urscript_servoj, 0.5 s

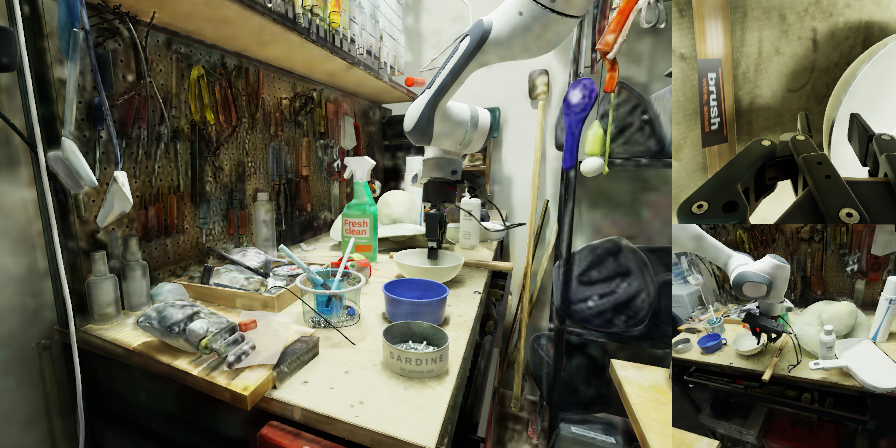R joints -31 26 -10 -107 21 119 -54, 475 -330 39, -1 33 -94, 0 94 33, 33. Camera 316 479 253, 44 -88 -17, -90 -44 -2
servoj([-0.5356, 0.4481, -0.1750, -1.8718, 0.3666, 2.0682, -0.9436])
rq_move(158)

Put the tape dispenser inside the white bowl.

servoj([-0.5295, 0.4531, -0.1755, -1.8656, 0.3672, 2.0795, -0.9305])
rq_move(152)
